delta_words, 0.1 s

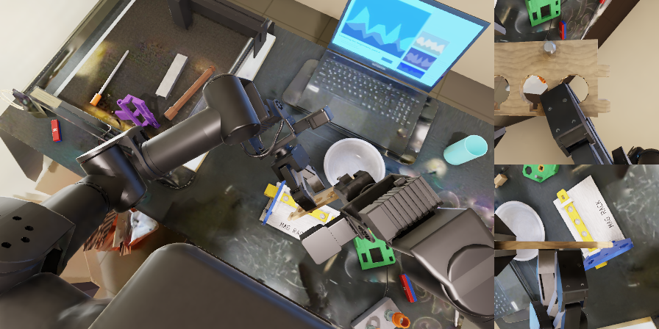R 192 597 115, -1 95 31, -58 -26 77, 8. L 150 653 109, 57 26 -78, -40 -74 -54, 87. Camera 899, 0 96 28, 100 0 0

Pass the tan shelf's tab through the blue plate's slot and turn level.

R right 10 down 11 near 6 tipnear 1 cw 2 tipleft 1 close 8 L left 5 up 3 away 9 tipaway 0 open 1
